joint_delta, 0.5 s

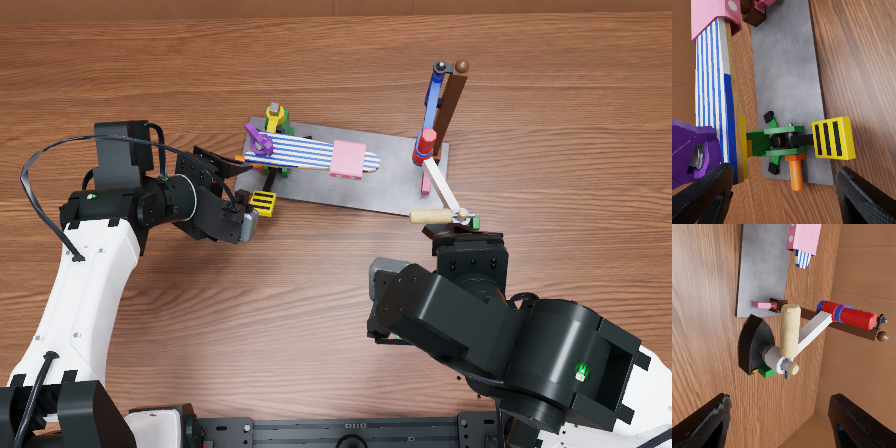R joints 63 67 83 -83 38 -37, 195 -102 311, 70 -1 -72, 72 3 69, 58. L joints 2 83 58 -35 39 111, 341 160 164, 40 -62 -67, -72 24 -65, 58. Camera 27 32 912, 33 -1 -95, -2 -100 0

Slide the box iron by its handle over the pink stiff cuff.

R505509502500522502501 L498529480534507507501
